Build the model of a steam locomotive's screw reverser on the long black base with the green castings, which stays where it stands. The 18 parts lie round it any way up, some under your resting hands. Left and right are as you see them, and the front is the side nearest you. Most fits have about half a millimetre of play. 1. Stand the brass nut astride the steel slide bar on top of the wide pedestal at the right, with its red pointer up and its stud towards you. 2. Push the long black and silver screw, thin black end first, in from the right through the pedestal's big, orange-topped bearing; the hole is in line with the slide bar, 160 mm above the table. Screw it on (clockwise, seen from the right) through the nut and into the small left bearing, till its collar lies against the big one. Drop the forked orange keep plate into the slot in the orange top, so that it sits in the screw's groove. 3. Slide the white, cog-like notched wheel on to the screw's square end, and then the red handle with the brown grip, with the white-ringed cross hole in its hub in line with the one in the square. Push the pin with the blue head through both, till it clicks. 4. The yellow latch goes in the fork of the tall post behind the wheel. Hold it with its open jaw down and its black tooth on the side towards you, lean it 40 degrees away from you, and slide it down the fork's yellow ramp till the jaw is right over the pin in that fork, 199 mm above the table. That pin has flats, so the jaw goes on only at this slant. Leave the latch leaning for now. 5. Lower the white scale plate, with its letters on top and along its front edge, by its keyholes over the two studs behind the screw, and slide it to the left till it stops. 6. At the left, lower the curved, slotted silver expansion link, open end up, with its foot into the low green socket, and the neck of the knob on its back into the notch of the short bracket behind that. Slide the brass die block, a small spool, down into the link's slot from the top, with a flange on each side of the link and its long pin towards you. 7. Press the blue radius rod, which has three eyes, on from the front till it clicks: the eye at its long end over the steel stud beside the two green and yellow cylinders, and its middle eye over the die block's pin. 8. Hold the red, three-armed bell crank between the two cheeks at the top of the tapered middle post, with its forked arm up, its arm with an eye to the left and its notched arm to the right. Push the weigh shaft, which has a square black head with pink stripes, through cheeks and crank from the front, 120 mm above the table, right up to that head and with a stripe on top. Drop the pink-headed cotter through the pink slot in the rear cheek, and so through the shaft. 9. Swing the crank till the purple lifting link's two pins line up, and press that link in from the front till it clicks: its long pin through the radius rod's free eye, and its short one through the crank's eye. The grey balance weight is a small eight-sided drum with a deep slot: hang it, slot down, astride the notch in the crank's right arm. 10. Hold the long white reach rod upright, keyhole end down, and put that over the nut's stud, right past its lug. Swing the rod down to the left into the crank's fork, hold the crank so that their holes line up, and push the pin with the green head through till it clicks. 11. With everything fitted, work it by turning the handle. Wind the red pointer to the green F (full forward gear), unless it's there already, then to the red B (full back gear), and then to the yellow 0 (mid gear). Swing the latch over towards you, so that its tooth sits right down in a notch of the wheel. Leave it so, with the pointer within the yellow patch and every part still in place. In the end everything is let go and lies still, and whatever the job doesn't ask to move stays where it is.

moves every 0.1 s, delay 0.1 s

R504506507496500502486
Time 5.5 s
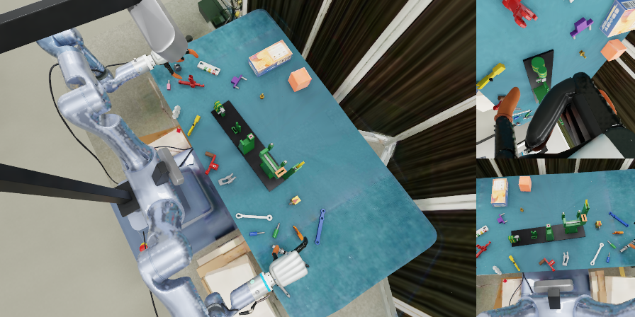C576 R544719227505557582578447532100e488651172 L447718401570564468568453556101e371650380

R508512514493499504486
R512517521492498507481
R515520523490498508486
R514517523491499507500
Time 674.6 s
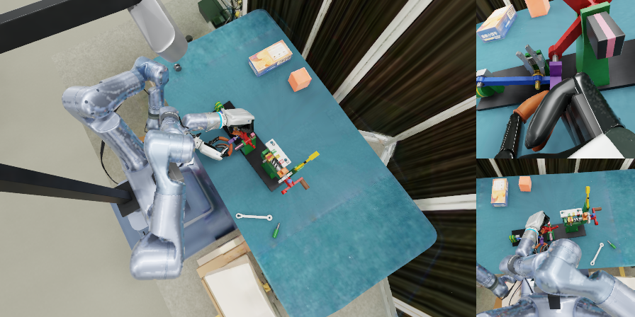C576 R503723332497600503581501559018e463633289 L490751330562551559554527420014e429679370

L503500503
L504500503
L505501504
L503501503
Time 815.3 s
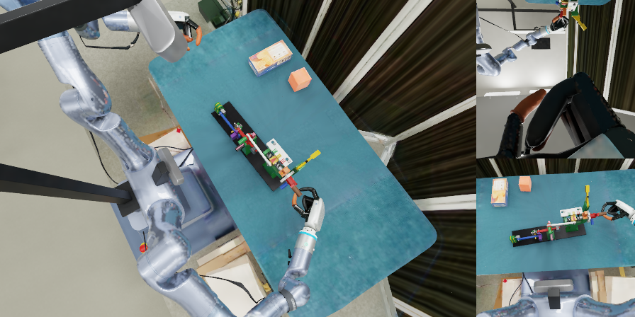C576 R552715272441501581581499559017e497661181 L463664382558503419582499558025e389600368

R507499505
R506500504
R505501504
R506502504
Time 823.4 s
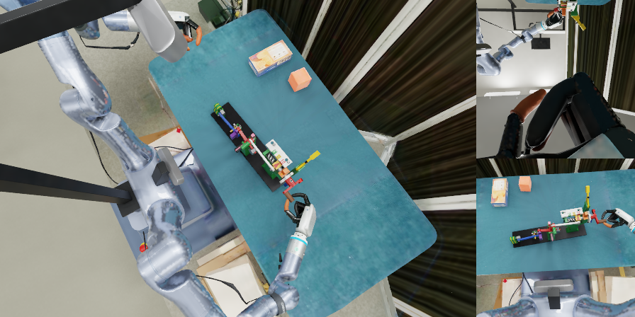C576 R546723267442501581581499558017e492666178 L463664382558503419582499558026e389600368

R498512501
R500513502
R502512503
R503512504
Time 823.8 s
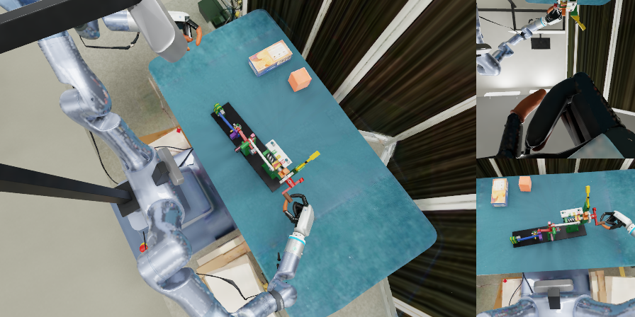C576 R546728267442501581581499558017e492671181 L463664382558503419582499558026e389600368

R505511506
R506510507
R508508507
R509506508
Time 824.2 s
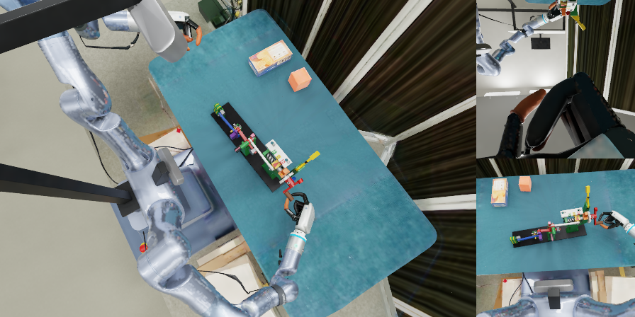C576 R548733269442501581581500558017e494674185 L463664382558503419582499558026e389600368

R510504509
R511502509
R511499510
R512497510
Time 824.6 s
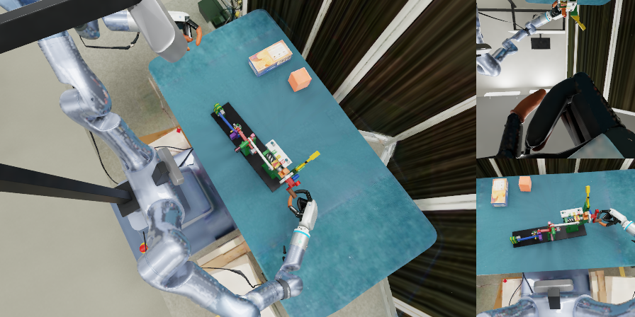C576 R553735272441501581581500559017e498676190 L463664382558503419582499558026e389600368

R512495510
R511492510
R511490509
R511488509
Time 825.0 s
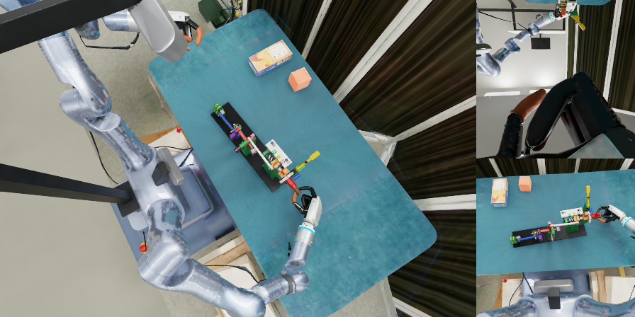C576 R557734275441502581581500559017e501676194 L463664382558503419582499558026e389600368

R510485508
R509483507
R507480506
R506478506
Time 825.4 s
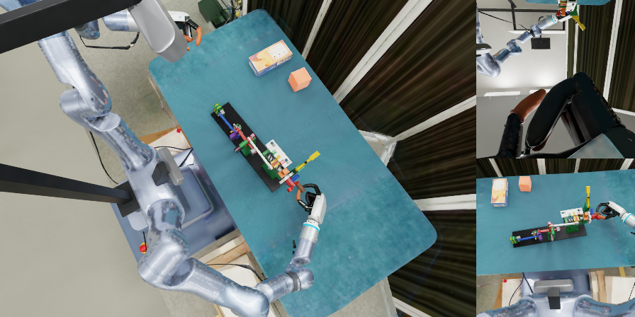C576 R560731277441502581581501559017e504674195 L463664382558503419582499558026e389600368

R504478505
R502480503
R500481501
R498483499
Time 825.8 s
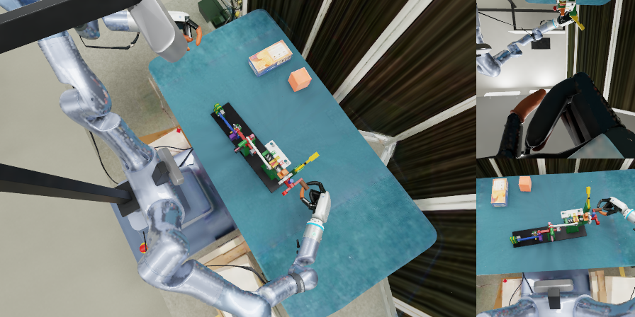C576 R561724278441501581581500559017e504670193 L463664382558503419582499558026e389600368

R496484498
R494485497
R493487495
R492488494
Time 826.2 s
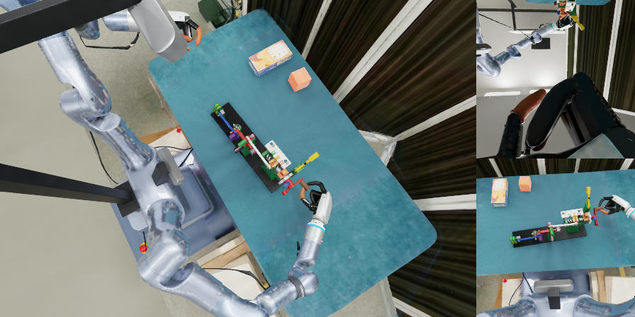C576 R560719277441501581581500559017e503666189 L463664382558503419582499558026e389600368

R490490494
R490493494
R493496496
R494497497
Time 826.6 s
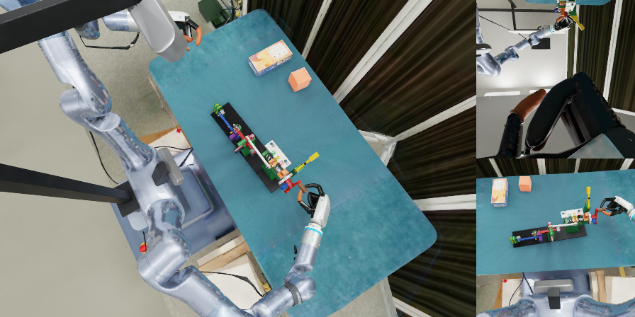C576 R557715274442501581581499558017e500663184 L463664382558503419582499558026e389600368

R493498496
R493498496
R494499497
R494500497e493503495
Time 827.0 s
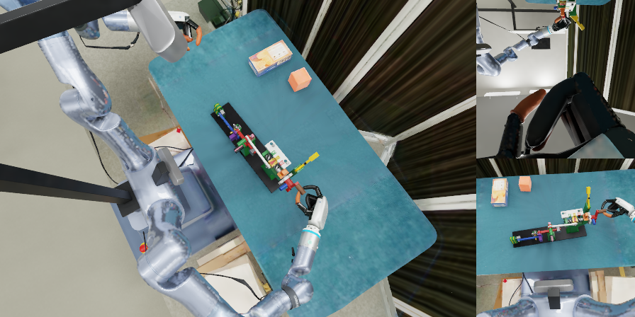C576 R554714273442500581581499558017e498662182 L463664382558503419582499558026e389600368

R493500497
R495500498
R497501500
R498501500
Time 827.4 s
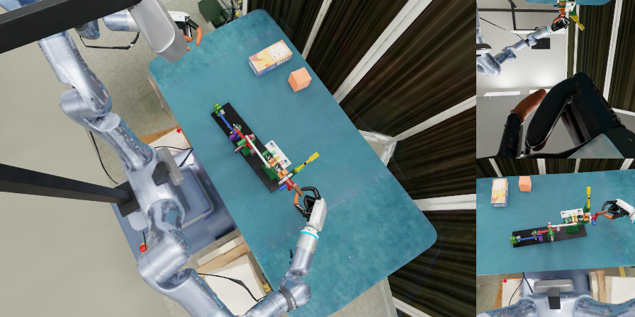C576 R553714272442500581581499558017e497663181 L463664382558503419582499558026e389600368

hold
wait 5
R498500501500500500517
R498500501500500500517
R499500501500500500513
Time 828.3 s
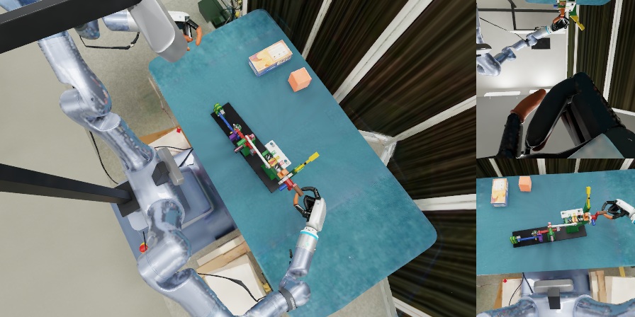C576 R552715272442501581581499558020e496663181 L463664382558503419582499558026e389600368

R501498500500500500505
R501498500
R501498500
R501497501
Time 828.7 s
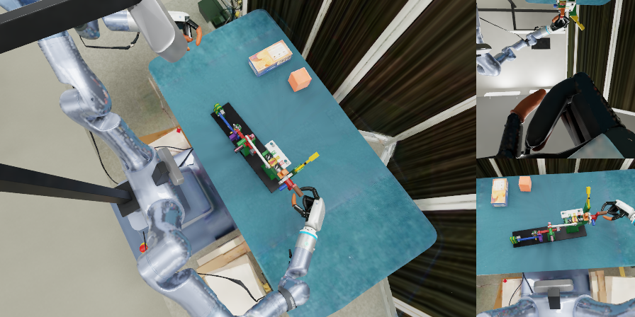C576 R552715272441501581581500559024e496663181 L463664382558503419582499558026e389600368

R501497501
R501497501
R501497501
R501497501
R501497501
R501497501
R502498501
R501498500
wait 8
R507500491
R515500482
R517497486499498494500
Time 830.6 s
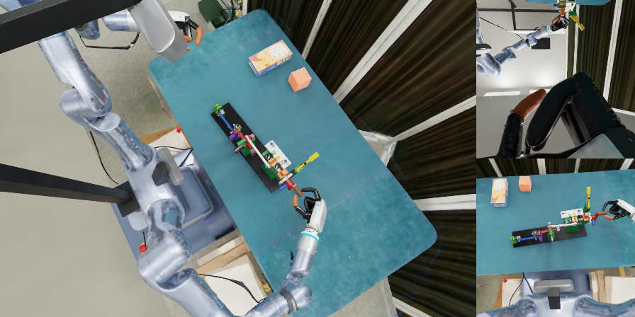C576 R554714269441500581581500559024e497663181 L463664382558503419582499558026e389600368

R512492496498494489500
R506491505498492486500
R502493508498491484500
R500494510498491484500
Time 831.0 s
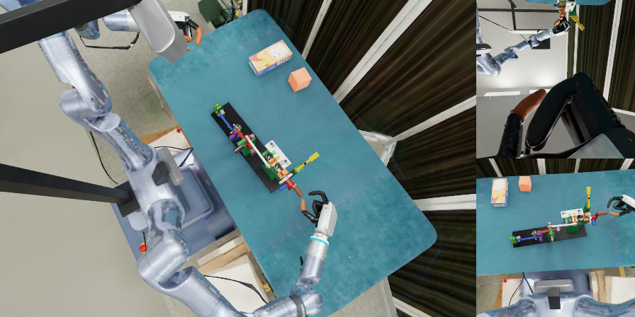C576 R559712267436513576575488565024e500663184 L463664382558503419582499558026e389600368

R501494510497492484500
R501494510497492484500
R500494510498491484500
R500494510498491484500
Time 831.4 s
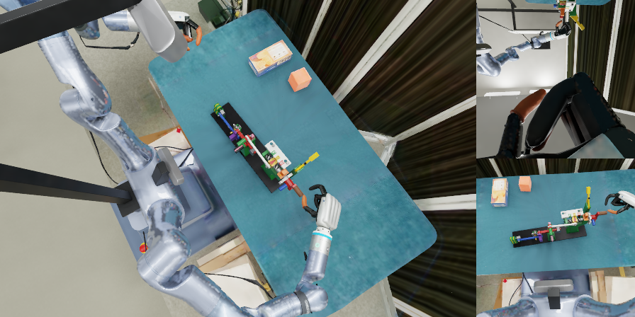C576 R559709271433533567561474574024e502663186 L463664382558503419582499558026e389600368

R500494510498492484500
R500493510498492484500
R500494510497492485500
R501494510497492484500
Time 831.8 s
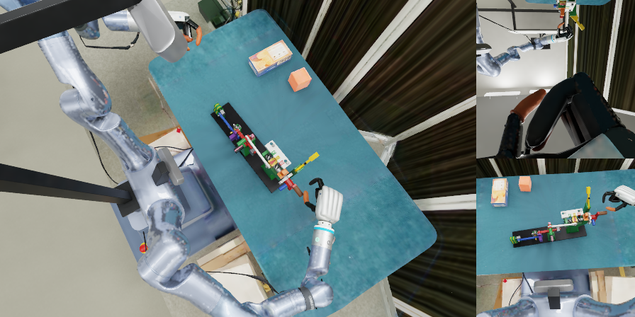C576 R559706275436551557544464582024e504663189 L463664382558503419582499558026e389600368

R501494509497491484500
R501494509497491484500
R501494510497492484500
R501494510498492484500
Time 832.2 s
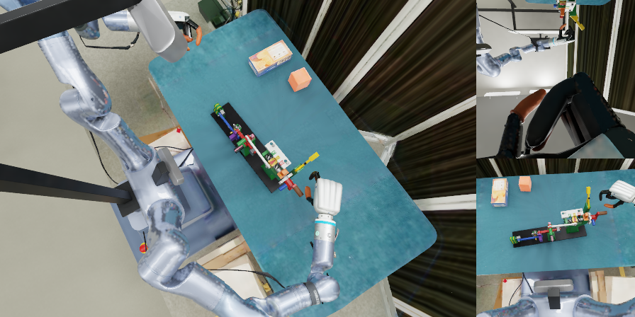C576 R560704279443568547524459588024e506662192 L463664382558503419582499558026e389600368

R500493510498491483500
R500493509497491484500
R500494509497492484500
R501494509497492484500
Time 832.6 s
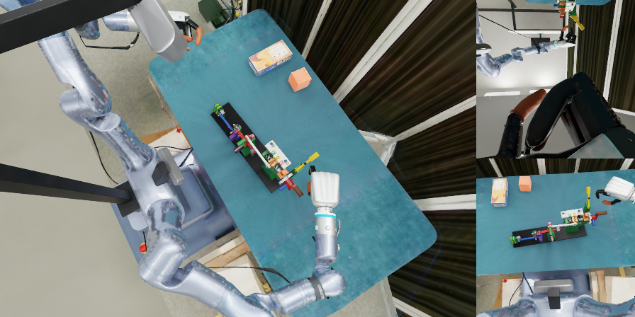C576 R560701282457582538503459591024e509661194 L463664382558503419582499558026e389600368

R500494510497491484500
R501493510498491484500
R501494509497492484500
R501494509497492484500
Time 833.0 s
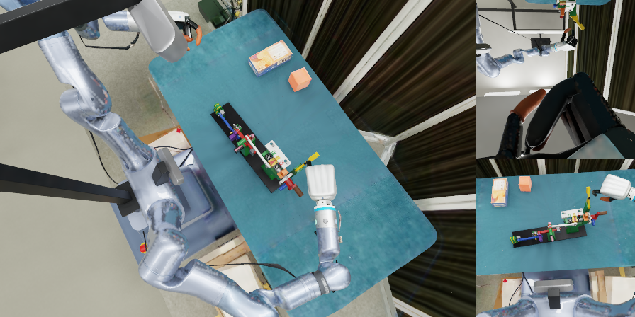C576 R560698286473591530482464592024e511659197 L463664382558503419582499558026e389600368

R501493510497492483500
R500494509497492483500
R500494509497492484500
R501494509497491484500
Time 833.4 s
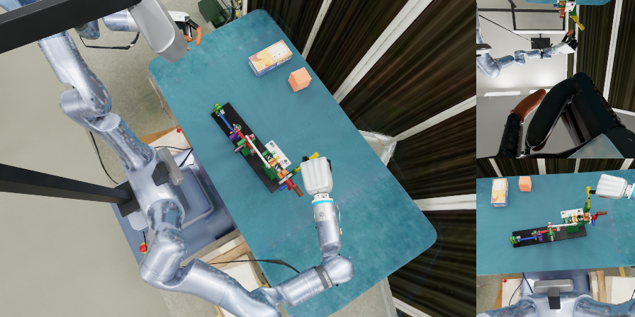C576 R561695290494597525464475590024e512656199 L463664382558503419582499558026e389600368

R500493510498491483500
R501494509498492484500
R501494509497492484500
R501495513497492485500
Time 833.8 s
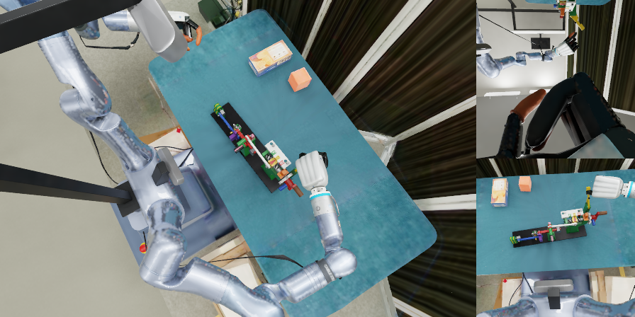C576 R561693293515596522448489585024e514654201 L463664382558503419582499558026e389600368

R502496515498493487500
R502499511498496492500
R502505505499499497500
R503508503
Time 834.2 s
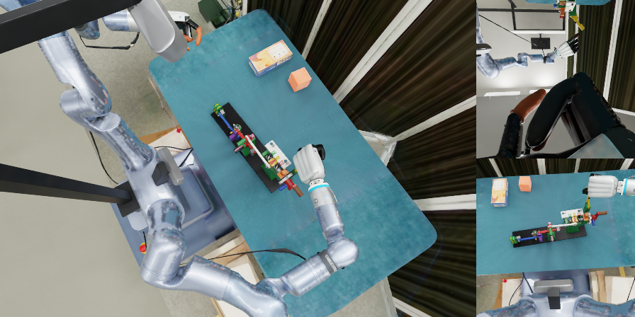C576 R562691298527594521441499580024e515653204 L463664382558503419582499558026e389600368

R503509503
R503508503
R502509503
R502509502
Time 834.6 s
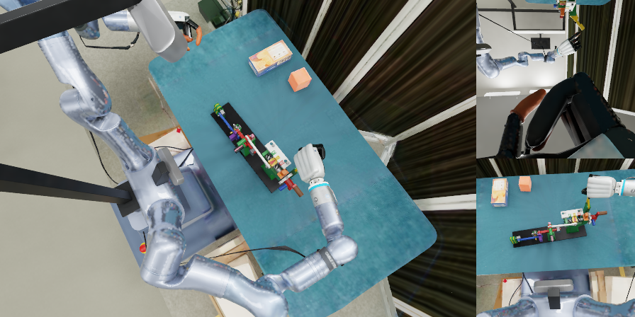C576 R563694299528594521441499581024e516654206 L463664382558503419582499558026e389600368

R501507502
R500504501
R500502501
hold
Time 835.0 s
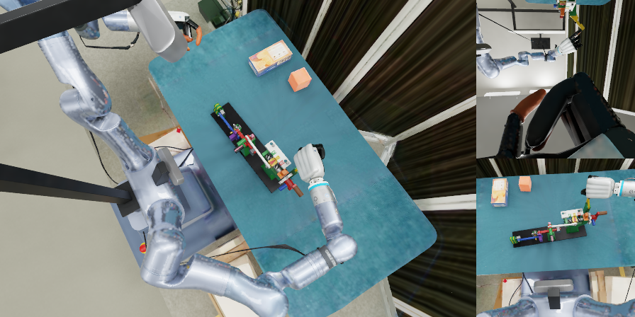C576 R564695300528594521441499581024e516655207 L463664382558503419582499558026e389600368

hold
R500502500
R500502500
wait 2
R501504501
R502506501
R501506501
R501505501
R501504501
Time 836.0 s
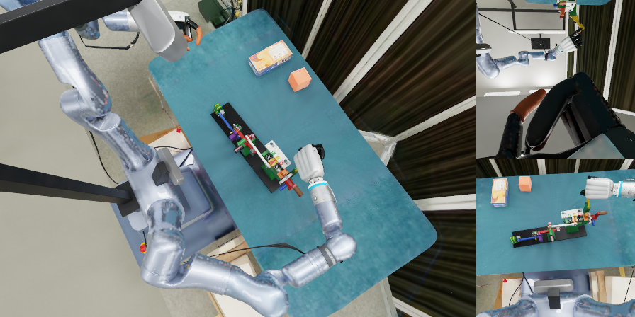C576 R564697300528594521441500581024e516656208 L463664382558503419582499558026e389600368

R501504501
R500502501
hold
hold
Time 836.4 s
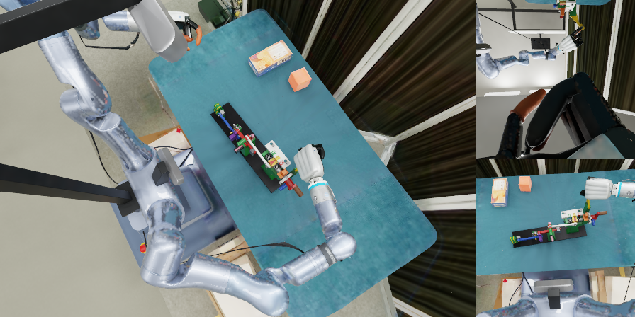C576 R564698300528594521441500581024e516657209 L463664382558503419582499558026e389600368

hold
R500501500499500500490
R501502501499500500490
R501501501500500499480
R501501500500500500483
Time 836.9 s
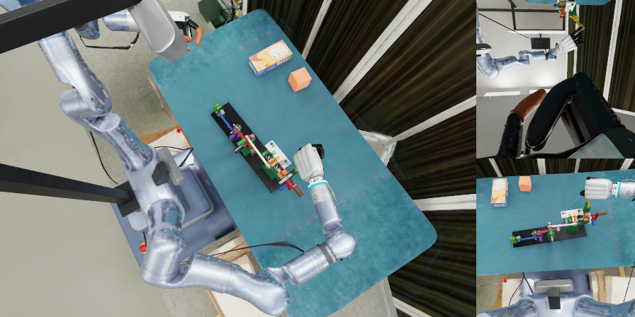C576 R564699300528594520441500580018e516657209 L463664382558503419582499558026e389600368

R500501499500500500489
R500500499500500500489
R500500499500500500489
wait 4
R498499498501500499490
R496497497502500498490
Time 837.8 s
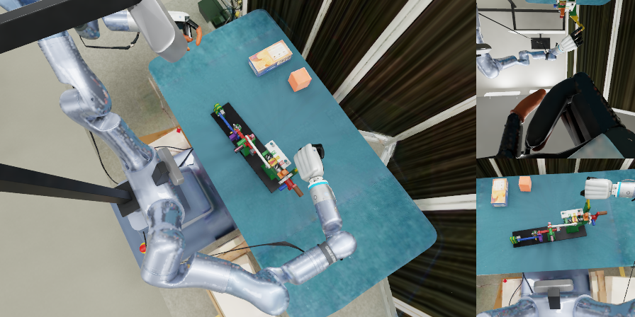C576 R564699300529593521440500580015e516657209 L463664382558503419582499558026e389600368

R497498497
R497498497501500499490
R495497497502500498490
R496498498
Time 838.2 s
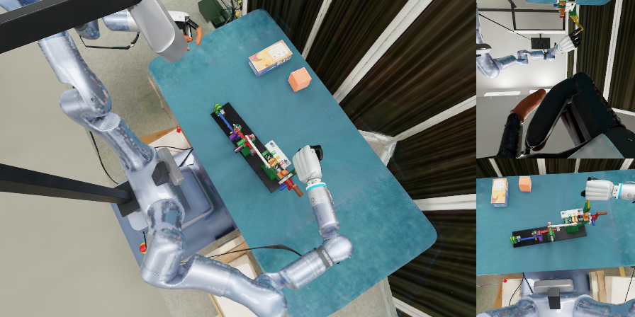C576 R563697299532592523441500580015e515657206 L463664382558503419582499558026e389600368

R496498498501500499490
R495497497502499498490
R494497496502499497490
R493497496502500498490
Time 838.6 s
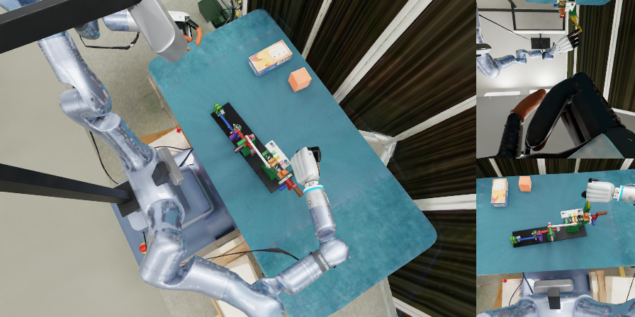C576 R562696298535590525440500580015e513658202 L463664382558503419582499558026e389600368

R495499497
R498500499
hold
hold
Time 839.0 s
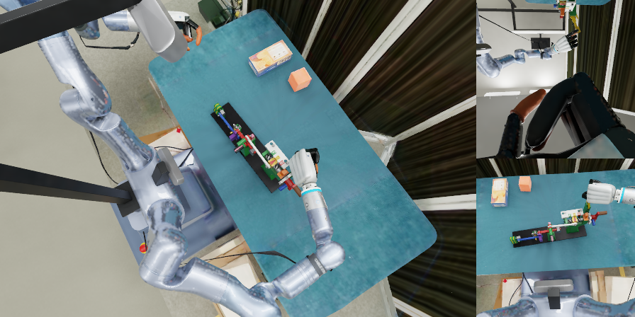C576 R561695297536589527441500580015e511659199 L463664382558503419582499558026e389600368

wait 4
R493498495502500496490
R486495491505500493490
R484496487506500493490
R484498487506500493490
R484500488506501493490
